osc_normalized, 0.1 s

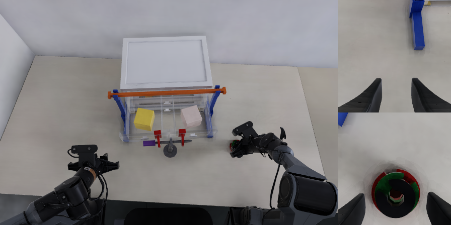R 278 -294 42, 25 17 -95, 52 -85 -1, 66. L 174 249 157, 60 3 -80, 7 -100 1, 30. Camera 10 -6 937, 41 2 -91, 5 -100 0

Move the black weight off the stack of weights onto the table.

[0.003, 0.003, -0.016, 0.000, 0.000, 0.000, -0.34, 0.000, 0.000, 0.000, 0.000, 0.000, 0.000, 0.36]
